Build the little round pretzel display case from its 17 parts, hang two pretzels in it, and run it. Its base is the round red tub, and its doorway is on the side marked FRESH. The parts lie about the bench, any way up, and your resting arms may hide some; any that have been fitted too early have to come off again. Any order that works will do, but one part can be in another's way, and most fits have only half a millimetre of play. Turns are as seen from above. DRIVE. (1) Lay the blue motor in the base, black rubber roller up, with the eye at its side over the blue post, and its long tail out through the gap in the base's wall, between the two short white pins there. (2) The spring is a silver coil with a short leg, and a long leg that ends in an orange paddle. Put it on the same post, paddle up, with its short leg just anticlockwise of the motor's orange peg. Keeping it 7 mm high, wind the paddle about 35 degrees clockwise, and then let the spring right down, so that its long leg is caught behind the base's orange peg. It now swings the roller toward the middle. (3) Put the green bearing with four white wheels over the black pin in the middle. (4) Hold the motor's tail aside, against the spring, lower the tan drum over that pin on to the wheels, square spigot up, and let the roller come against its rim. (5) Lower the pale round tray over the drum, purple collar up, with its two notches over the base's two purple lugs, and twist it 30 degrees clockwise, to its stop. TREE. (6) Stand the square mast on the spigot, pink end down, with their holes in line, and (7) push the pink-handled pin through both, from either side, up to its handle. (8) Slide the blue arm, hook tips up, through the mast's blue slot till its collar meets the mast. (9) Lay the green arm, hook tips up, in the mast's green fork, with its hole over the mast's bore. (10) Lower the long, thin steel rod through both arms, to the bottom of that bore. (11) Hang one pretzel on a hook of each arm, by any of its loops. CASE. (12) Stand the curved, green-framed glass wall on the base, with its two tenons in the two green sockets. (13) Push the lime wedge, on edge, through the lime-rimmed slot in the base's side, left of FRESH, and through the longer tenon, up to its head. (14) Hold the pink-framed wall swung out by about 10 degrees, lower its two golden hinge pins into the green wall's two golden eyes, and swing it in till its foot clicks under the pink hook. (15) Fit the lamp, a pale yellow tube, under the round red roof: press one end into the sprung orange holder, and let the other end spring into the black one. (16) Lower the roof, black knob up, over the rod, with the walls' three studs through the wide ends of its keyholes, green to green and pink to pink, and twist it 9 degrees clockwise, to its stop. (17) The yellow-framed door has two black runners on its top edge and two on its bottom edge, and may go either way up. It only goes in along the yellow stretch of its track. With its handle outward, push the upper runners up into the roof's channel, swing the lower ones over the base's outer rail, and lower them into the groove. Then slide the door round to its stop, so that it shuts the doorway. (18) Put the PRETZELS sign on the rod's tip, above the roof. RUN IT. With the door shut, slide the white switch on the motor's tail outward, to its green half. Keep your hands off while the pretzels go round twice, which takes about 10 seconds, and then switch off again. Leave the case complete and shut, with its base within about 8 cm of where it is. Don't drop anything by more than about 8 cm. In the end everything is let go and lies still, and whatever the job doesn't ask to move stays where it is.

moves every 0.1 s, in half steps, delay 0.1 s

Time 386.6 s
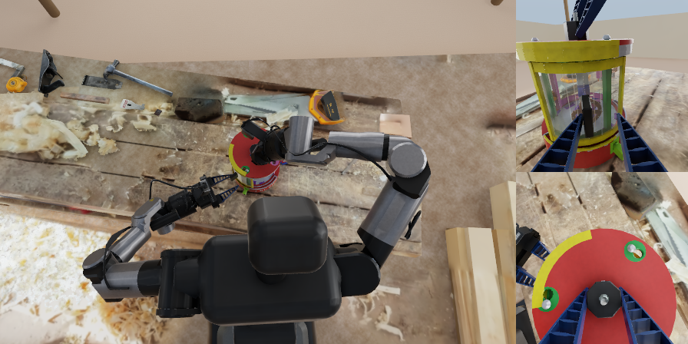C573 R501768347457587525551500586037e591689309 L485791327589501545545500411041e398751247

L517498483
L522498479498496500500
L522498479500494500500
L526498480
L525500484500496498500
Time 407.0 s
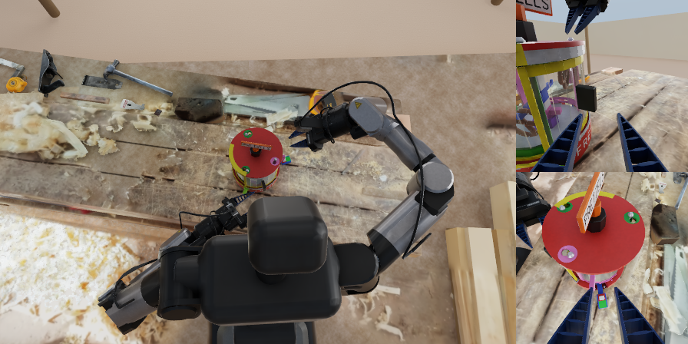C573 R532767353431572494486495599026e611706300 L504791312580501560560500420041e408760225

R510544503500498504500
R510556507502496506500
R516574505500498506500
R510544503
R506544502498500502500
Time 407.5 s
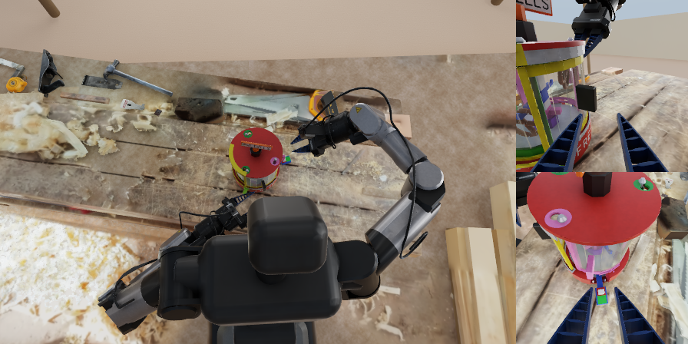C573 R535780354429570492483493598026e611714302 L504791312580501560560500420041e408760225

R504556504502498504500
R508568501500498504500
R506544500
R502532502500500502500
R502532504502498504500
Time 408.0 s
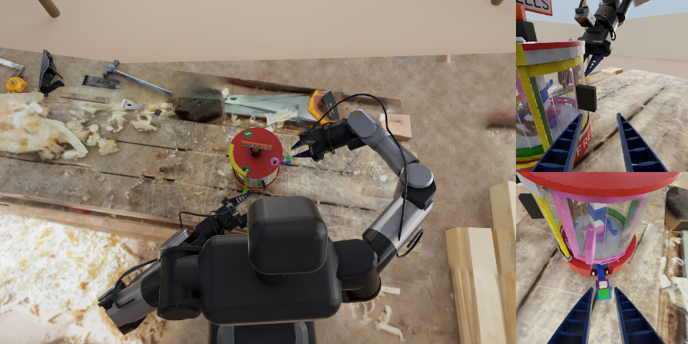C573 R537794355427568491481493598026e609722303 L504791312580501560560500420041e408760225

R504534502
R502526502
R500518502
R500514502
R502512502500498502500
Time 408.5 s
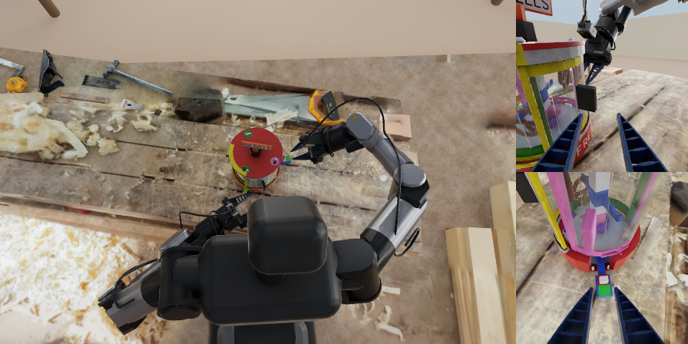C573 R537801355427567491480492598026e607727303 L504791312580501560560500420041e408760225

R502512504
R500512504
R500510502
R500508502
hold
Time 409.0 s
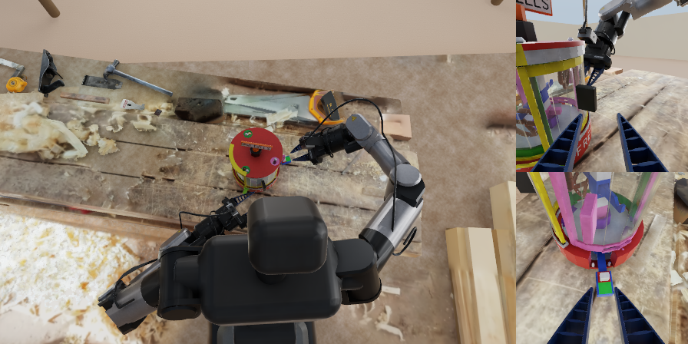C573 R537805355426567490479492598026e605729304 L504791312580501560560500420041e408760225

hold
R500496502
R500496502
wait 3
L492492501500502498500e492492503
L471468508498506496500e471472514
L453436515498512496500e446444528
L449406512498520496500e431416543
